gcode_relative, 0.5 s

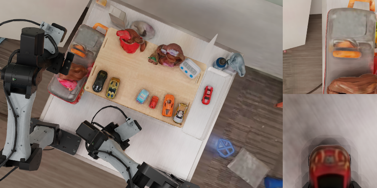R 101 6 20, 25 -18 -95, -52 -86 2, 28. L 274 272 313, 46 -2 -89, -1 -100 1, 98. Camera 181 -43 1567, 5 2 -100, 38 -93 0

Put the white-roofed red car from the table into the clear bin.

T1 G91 G1 X-15.9 Y-57.9 Z92.2 A7.4 B0.6 C5.8 S0.0
T2 G91 G1 X0.0 Y0.0 Z0.0 A0.0 B0.0 C0.0 S98.2
